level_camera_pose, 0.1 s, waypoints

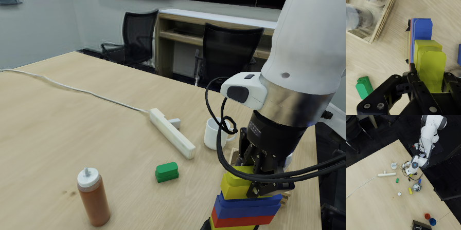R 163 316 239, 0 100 1, 10 1 -100, 32. Camera 485, 3 57 82, 100 -5 0
R541579310500600501510501400032

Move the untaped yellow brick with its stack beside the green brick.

R540579314500600499510499401000
